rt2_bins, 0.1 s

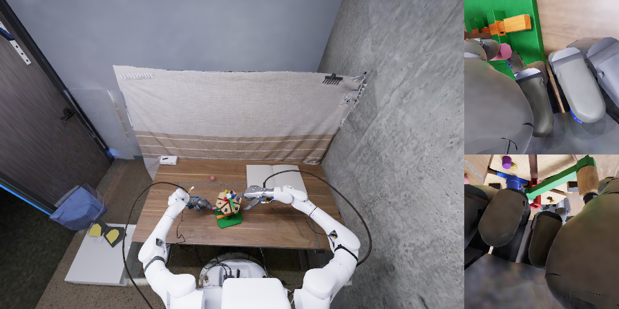R 493 -12 261, -34 51 -79, -79 -61 -5, 44, tips -15 -141 238, -15 -191 238, 4 -138 136, 28 -137 128, 36 -151 114. L 546 186 114, -51 -74 -44, 49 17 -85, 11, tips -50 157 217, -49 176 219, -24 140 124, -1 144 121, 16 150 113. Camera -42 73 1317, 67 -2 -74, -2 -100 1

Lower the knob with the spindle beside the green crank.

0 128 131 127 126 128 130 138 128 128 128 128 128 128 128 128 128 128 128 128 128 128 128 128 128 128 128 128 128 255 128 128 128 128 128 128 128 128 128 128 128 128 128 128 128
